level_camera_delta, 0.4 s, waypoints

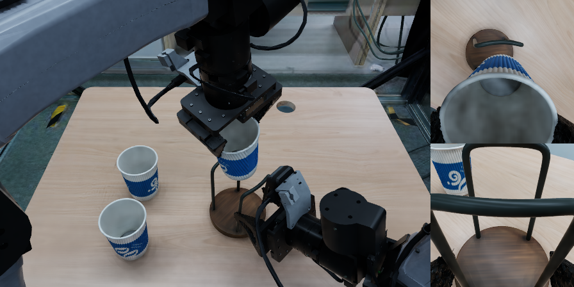R 66 487 333, -66 30 69, 72 -1 70, 71. L 25 323 342, 11 97 21, 74 -23 64, 74. Camera 554, 0 71 71, 100 0 0

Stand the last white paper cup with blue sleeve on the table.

R500500500500500500487 L500501500500500500497
